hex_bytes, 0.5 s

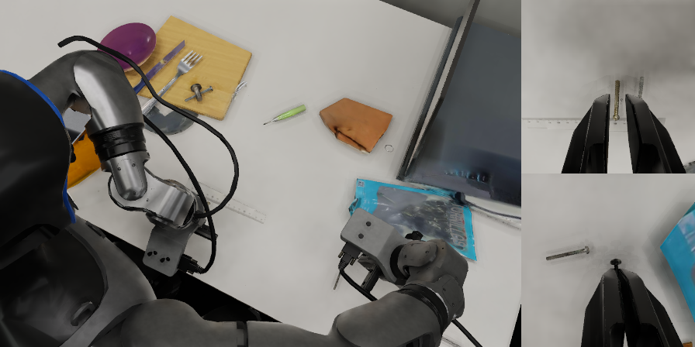R 158 722 124, -34 92 20, 57 3 82, 2. L -104 727 188, 5 99 12, -91 0 42, 11. Camera 756, 0 94 35, 100 0 0

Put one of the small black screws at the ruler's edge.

80A80C7DF800800800FFE7F57FF7A8800800800E26
